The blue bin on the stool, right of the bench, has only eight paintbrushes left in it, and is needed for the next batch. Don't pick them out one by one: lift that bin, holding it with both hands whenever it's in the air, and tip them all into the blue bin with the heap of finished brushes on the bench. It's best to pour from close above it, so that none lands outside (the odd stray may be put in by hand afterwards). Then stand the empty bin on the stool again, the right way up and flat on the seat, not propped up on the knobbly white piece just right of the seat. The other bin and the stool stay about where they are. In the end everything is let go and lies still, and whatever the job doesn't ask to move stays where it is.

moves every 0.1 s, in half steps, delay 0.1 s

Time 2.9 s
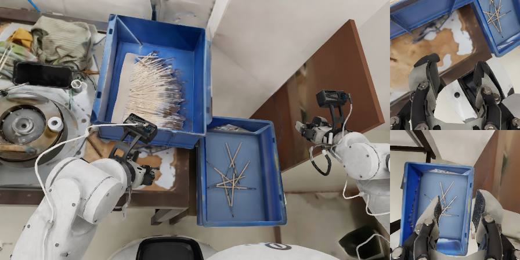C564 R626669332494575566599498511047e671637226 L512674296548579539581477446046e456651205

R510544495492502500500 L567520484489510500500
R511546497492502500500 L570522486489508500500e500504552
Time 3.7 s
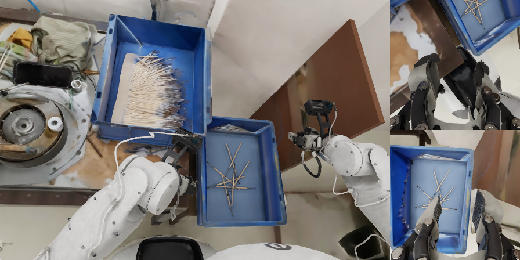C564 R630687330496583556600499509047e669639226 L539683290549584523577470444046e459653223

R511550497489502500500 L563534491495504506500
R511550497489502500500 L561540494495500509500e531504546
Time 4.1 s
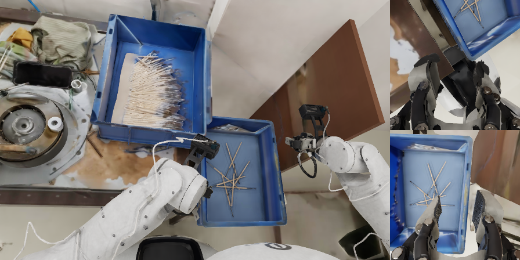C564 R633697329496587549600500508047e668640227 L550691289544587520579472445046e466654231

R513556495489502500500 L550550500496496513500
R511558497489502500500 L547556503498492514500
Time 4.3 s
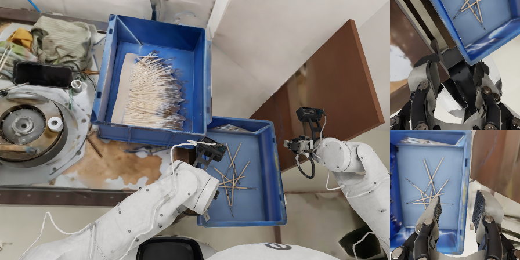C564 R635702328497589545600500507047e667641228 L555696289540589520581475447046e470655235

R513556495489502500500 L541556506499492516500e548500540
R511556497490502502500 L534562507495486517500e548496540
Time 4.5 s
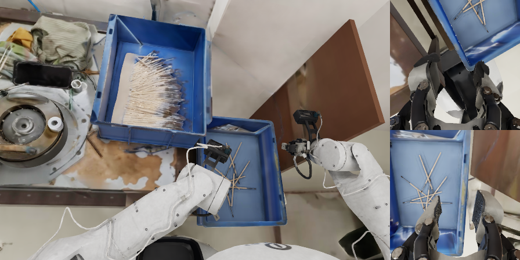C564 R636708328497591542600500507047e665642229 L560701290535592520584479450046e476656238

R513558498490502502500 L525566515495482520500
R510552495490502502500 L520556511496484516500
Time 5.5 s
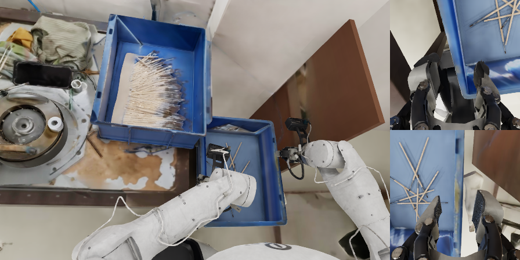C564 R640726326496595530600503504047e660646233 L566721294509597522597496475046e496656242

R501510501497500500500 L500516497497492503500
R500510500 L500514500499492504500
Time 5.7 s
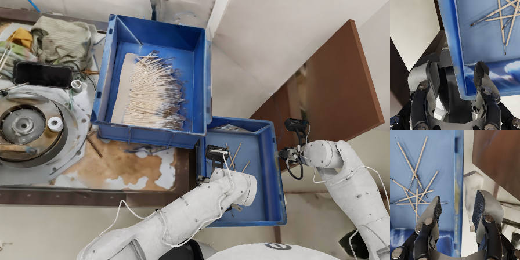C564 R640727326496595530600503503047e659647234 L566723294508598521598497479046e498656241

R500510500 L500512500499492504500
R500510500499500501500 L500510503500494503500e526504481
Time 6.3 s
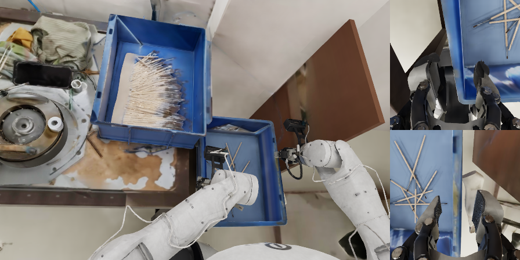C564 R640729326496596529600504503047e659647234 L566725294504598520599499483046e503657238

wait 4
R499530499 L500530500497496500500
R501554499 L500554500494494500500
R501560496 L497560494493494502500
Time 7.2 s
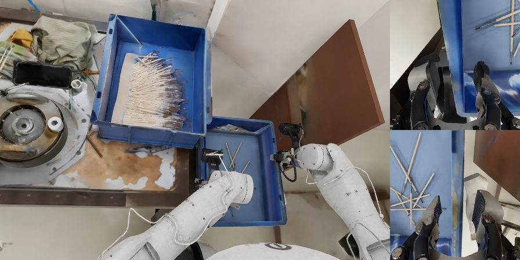C564 R640737326495596528600504504047e656649235 L566733294503598518599499486046e506656237

R503526503 L500528500e524498489
R501530499 L500530494494496500500
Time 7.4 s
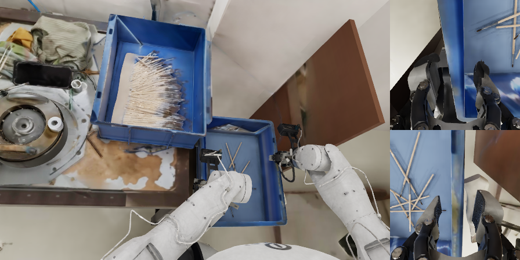C564 R640740326495596529600504504047e655650236 L566735294503598518599499487046e508656237

R503524500 L498526496
R501518501 L500518503
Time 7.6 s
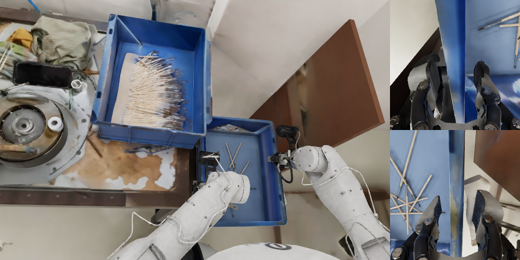C564 R640743326495596528600504504047e653650236 L566739293503599516599499488046e510656236

R501514501 L500514503500498500500
R500512500 L500512503
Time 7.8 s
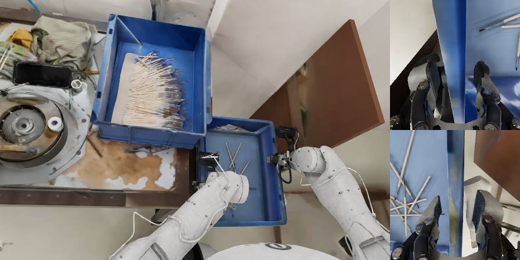C564 R640744326495596528600504503047e653651237 L566740294503599516599499489046e511656236

R501512501 L500510503500498500500
R501512501 L500510503
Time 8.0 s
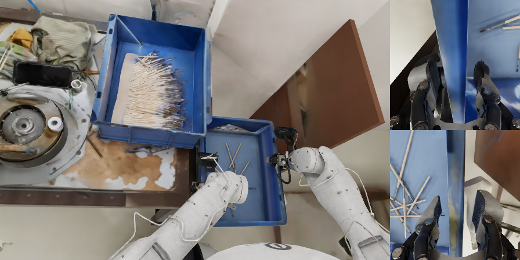C564 R640745326495596528600504503047e652651237 L566742293503599516599499489046e512655236

R501512501 L500510503499498499500
R500506500 L500506503
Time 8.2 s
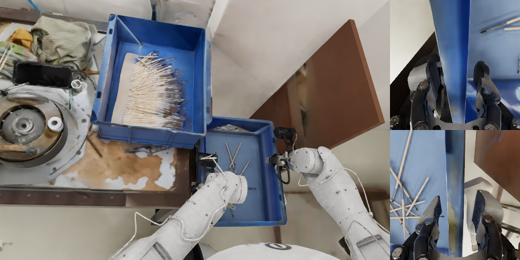C564 R640747326495596528600504503047e651651238 L566743293503599515599499490046e512655236

L499500504
L502498504
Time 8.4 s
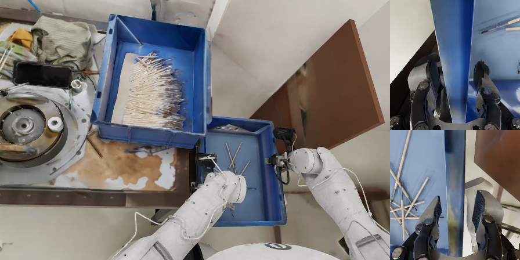C564 R640747326495596528600504503047e651651238 L565743293503599515600499490046e512655237

L502498504
L502498504
L502498504
hold
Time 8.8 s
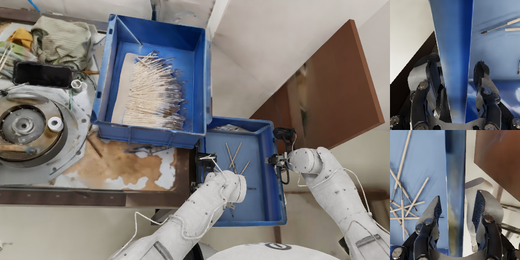C564 R640747326495596528600504504047e651651238 L565743294503599515600498490046e512655237

hold
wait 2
R503500500500502500460 L500500500500500500460
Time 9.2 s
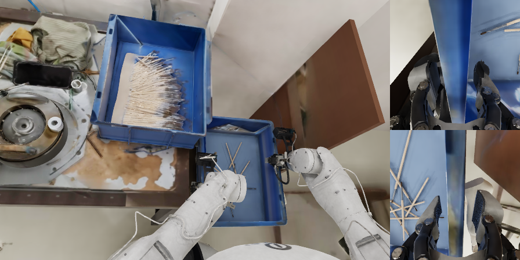C564 R640747326495596528600504504047e651651238 L566743294503599515600498490046e513655237

R503500500500502500460 L500500500500500500460
R500500500500500500466 L500500500500500500466
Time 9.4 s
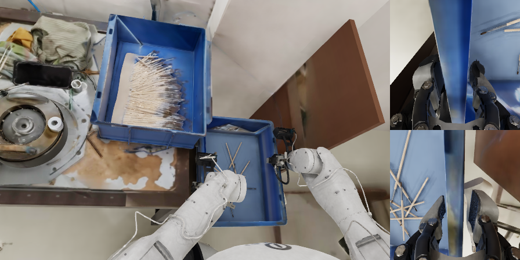C564 R640747326495596528600504503025e651651238 L566743294503599515600498490026e513655237

R504500501499500499484 L496502499500500503482
R507500501500500497488 L496502499500500503482
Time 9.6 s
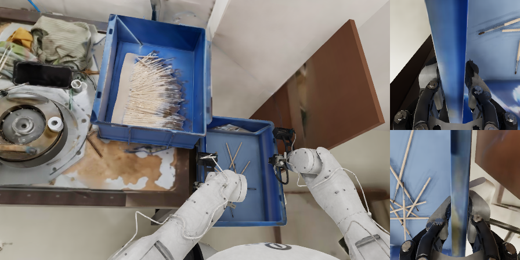C564 R639747326495596528600504503013e651652238 L566743294504599515600498490018e513655237

R507500501500500497488 L496502499500500503482
R507500501501500499488 L494502500
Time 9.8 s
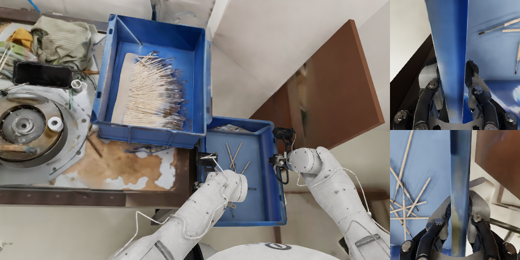C564 R639747326495596528600504503013e651651238 L566743294503599515600498491018e513655237

R504472501 L494476500
R500446503 L496450502
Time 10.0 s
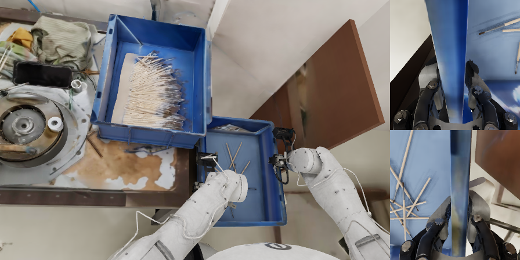C564 R639747325495596528600504503013e651651237 L566742294503599514600499491018e512655237

R509414517506500497490 L505430513506500497490
R515396525510500495490 L511424521511502494490
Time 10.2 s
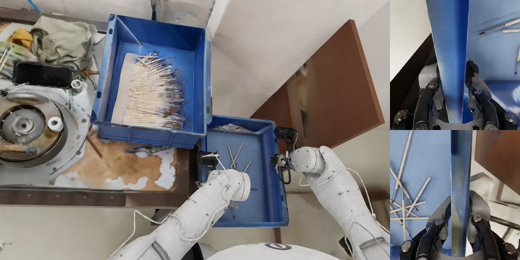C564 R639741325496596527600504503013e654650236 L566737293502599514600499491019e510656237

R522384532514500491490 L519424532515502490490
R529378536518502490490 L525428540518502490490
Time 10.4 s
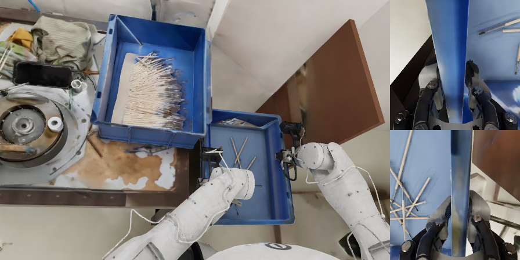C564 R640731327498595530600502503013e657648235 L567729296505598518599497490019e508656237

R525374537524502489490 L523426546521502489490e502502489
R522372537525500491490 L518422548524502492490e505504486
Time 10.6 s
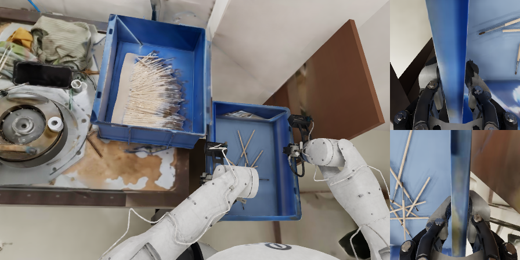C564 R643720330501593536600498501013e661645233 L569723299508597524599494489019e507656237

R517372535525498491490 L515418542524500492490
R514372532525500494490 L514416541525500494490
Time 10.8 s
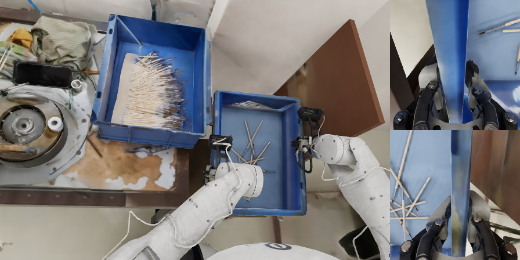C564 R644708333504590543600495501013e665642232 L571715304511594531599493488019e507657236

R509370531528500493490 L508412544527500495490
R507368531530500495490 L507408545527502495490e507502490
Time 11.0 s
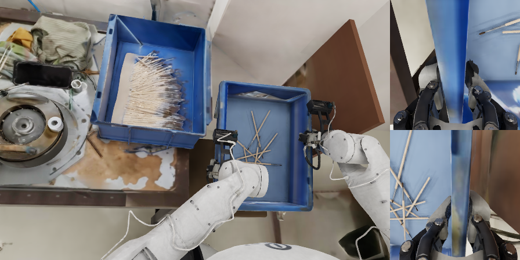C564 R645697336506586550600493500013e667639231 L572707307513591539599492488019e506657236

R504366531528500496490 L503404547528502496490e514502485
R501366528530500498490 L501404542527500495490
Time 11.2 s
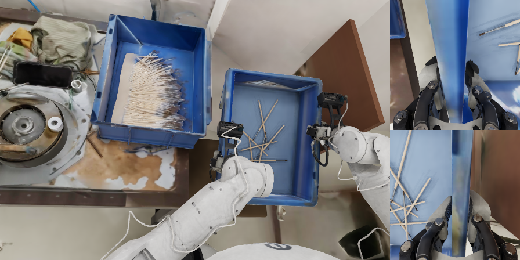C564 R646685339507581558600492499014e670637230 L572699312514587547599492486019e507657235

R497366527530500498490 L497402541528498496490
R494364527532498498490 L494398544530498498490
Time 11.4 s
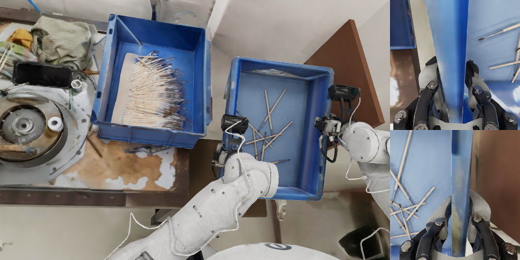C564 R645673341507576565600491499013e671635229 L572690315514582555599493485019e507657235

R489362526532498498490 L489392547530500498490e515498492
R485360525531498499490 L484390546530500498490e519498488
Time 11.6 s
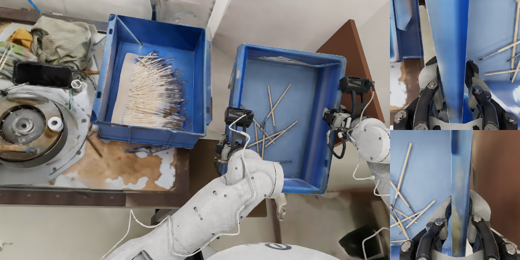C564 R644661344507569572600491498013e673633230 L571681319514577563599494485019e507657236

R478362523533498500490 L477390542530498498490
R474364522534498502490 L473388543531496499490
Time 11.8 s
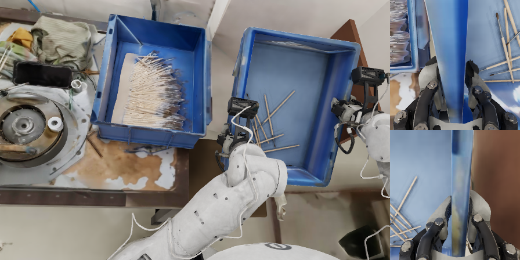C564 R642649346507562578600491498013e673632231 L569671323514570570599495485019e508657235

R464366524534496502490 L462384544531496502490
R457366523535496503490 L453382544533496503490e499498510
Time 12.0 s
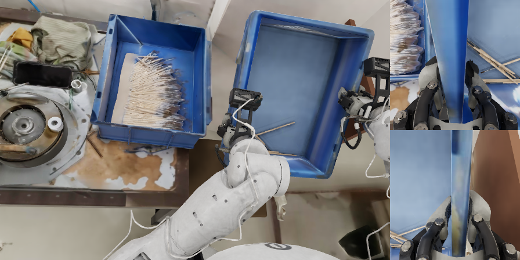C564 R639637348506554584600493498013e673631233 L566661327513563576599497485019e508656236

R444378524534494505490 L439388542533496506490e494500503
R433388525533494506490e468518552 L429396538531494505490
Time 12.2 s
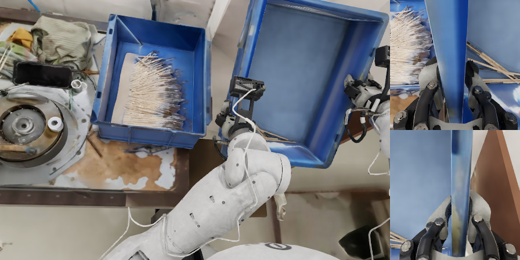C564 R635626350504545589600494498013e671632236 L561650331511555583599501486019e507656238

R431416523527494506490e463520551 L427420528523492505490
R436436522523492505490 L433436522520492505490
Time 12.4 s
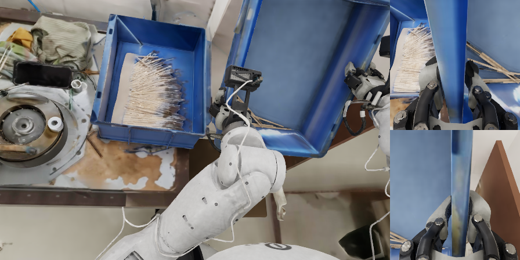C564 R628617353501537593600497500013e668633241 L554642334508548588599504489019e505656238

R441448522519492504490 L440450517516494504490e493504490
R438456522517494505490 L437456518514494505490e497506483
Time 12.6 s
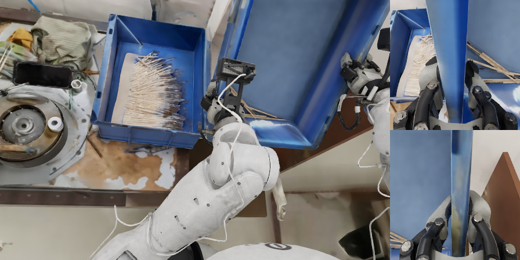C564 R622613355498531595600499503014e665635245 L548637336505543590599507491019e503657238

R433462522514492505490 L431462515513492504490
R430468522514492505490 L430468514513492504490
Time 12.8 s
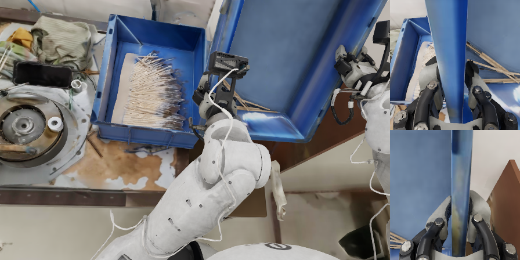C564 R615610357496527596600500504014e662636249 L541634337502539592599509494019e502657237

R430470522514492505490 L428470515513492504490
R429476523513492507490 L427472514511492505490e492506482
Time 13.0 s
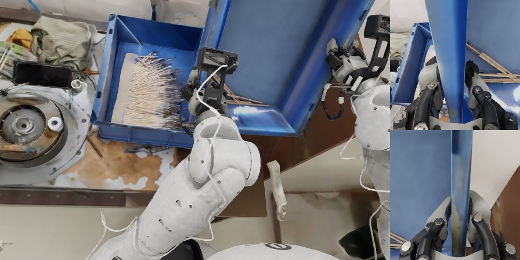C564 R609608360493524597600502507014e658637252 L535632338499536593599511497019e499658236

R429478523511492505490e447518533 L428474512510492504490e499506477
R429482523510492507490e443520532 L428478512510492504490
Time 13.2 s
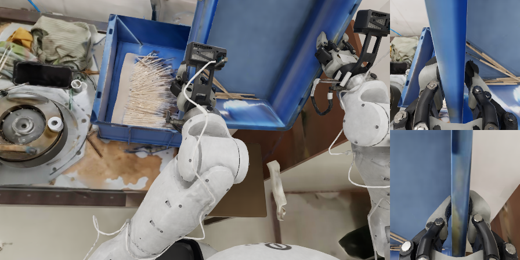C564 R602607362490521597599504510014e654639255 L528630340496533594599513499019e497658235

R427486525510492507490 L425480512509492505490
R429486523510492507490 L427478514509492505490
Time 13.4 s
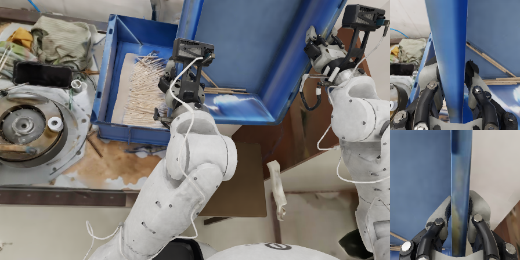C564 R595607365487518597599506512013e648641258 L521629341493531595599515502019e496659234

R429486523510492507490 L427480514509492505490e488504489
R429488526510492507490 L427482514510492507490e490504485
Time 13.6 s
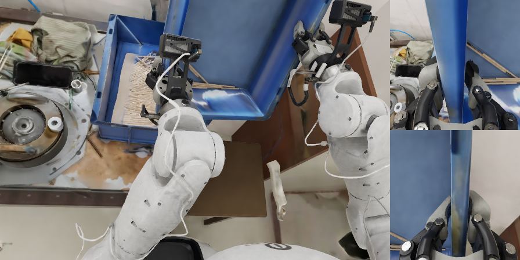C564 R588607367484515598599508515013e643642260 L514627342490529595598517505019e493659233

R430492525509494505490 L428486512509492505490
R430494525509494505490 L428486515507494507490
